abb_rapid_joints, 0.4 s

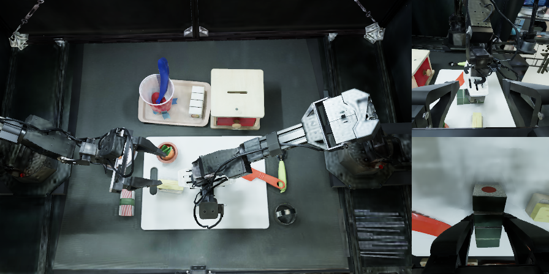R joints 9 27 3 -2 58 -80, -68 -23 35, 0 1 -100, -3 100 1, 38. L joints -12 -20 61 -10 -27 2, -66 90 202, -15 -95 -26, -99 13 12, 64. Camera -260 -16 1049, 30 -1 -95, -2 -100 0
T_ROB_R: MoveAbsJ [9.1,27.2,3.2,-1.7,57.8,-80.2], vmax, fine, tool0;
T_ROB_R: g_MoveTo 37.7;
T_ROB_L: MoveAbsJ [-11.9,-19.6,61.1,-9.6,-27.3,1.6], vmax, fine, tool0;
T_ROB_L: g_MoveTo 63.6;

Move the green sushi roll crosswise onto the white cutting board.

T_ROB_R: MoveAbsJ [8.7,27.2,3.2,-1.7,57.8,-80.2], vmax, fine, tool0;
T_ROB_R: g_MoveTo 26.7;
